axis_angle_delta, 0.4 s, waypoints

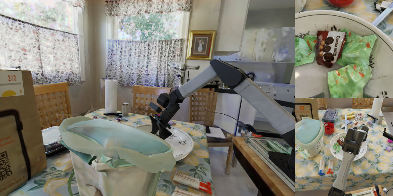R 462 -232 43, 56 33 -76, 52 -85 1, 74. Camera 423 456 405, 14 -97 -22, -99 -16 5

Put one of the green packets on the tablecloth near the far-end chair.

position: 0.6 -0.1 -1.5; rotation: -0.59 -0.81 0.02 1.4; gripper: 7.4
